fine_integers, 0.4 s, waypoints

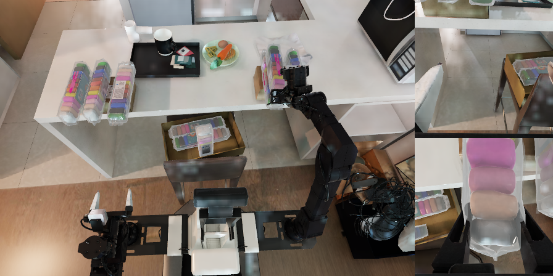R 461 -273 165, 70 -3 -71, -4 -100 0, 41. L 120 343 74, 100 5 1, 5 -100 5, 101. Camera -88 37 844, 47 -3 -88, -3 -100 1
46149,-27315,16511,28931,-611,11901,4110,11953,34320,7418,22079,1094,22307,10100

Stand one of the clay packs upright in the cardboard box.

45018,-27372,19507,28969,-592,11787,0,11953,34320,7418,22079,1094,22308,10100
